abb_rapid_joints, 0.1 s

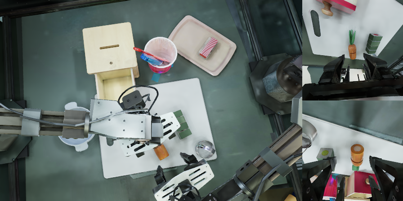R joints 35 30 -9 -24 80 -66, -182 -53 73, 41 10 -91, -32 95 -3, 62. L joints -11 26 -10 -3 66 -119, -113 -17 85, -7 -10 -99, 32 -94 7, 63. Camera -124 -1 705, 20 -4 -98, -17 -99 0
T_ROB_R: MoveAbsJ [34.6,29.7,-9.1,-24.3,79.5,-66.2], vmax, fine, tool0;
T_ROB_R: g_MoveTo 62.1;
T_ROB_L: MoveAbsJ [-11.1,26.4,-9.7,-3.1,66.4,-119.1], vmax, fine, tool0;
T_ROB_L: g_MoveTo 62.8;

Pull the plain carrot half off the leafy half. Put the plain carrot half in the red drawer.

T_ROB_R: MoveAbsJ [34.2,29.9,-9.6,-24.8,78.6,-66.0], vmax, fine, tool0;
T_ROB_R: g_MoveTo 62.8;
T_ROB_L: MoveAbsJ [-11.2,27.3,-9.5,-3.2,65.4,-119.1], vmax, fine, tool0;
